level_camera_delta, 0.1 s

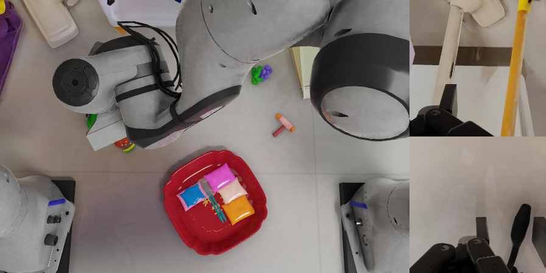R -224 840 274, -10 96 26, -91 1 -41, 41. L -447 444 367, 1 86 51, -100 2 -1, 89. Camera 860, -1 98 21, 100 1 0

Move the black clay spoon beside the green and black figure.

R489512503502498502501
